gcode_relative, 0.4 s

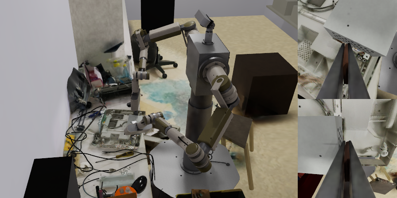R 416 -48 66, 1 4 -100, -20 -98 -4, 0. L 450 122 54, 25 -57 -79, -96 -27 -11, 0. Camera 502 1559 1296, -9 -82 -56, -99 11 0

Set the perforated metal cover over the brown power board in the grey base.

T1 G91 G1 X-1.6 Y-7.3 Z7.3 A0.0 B0.0 C0.1 S0.0
T2 G91 G1 X1.2 Y9.6 Z9.1
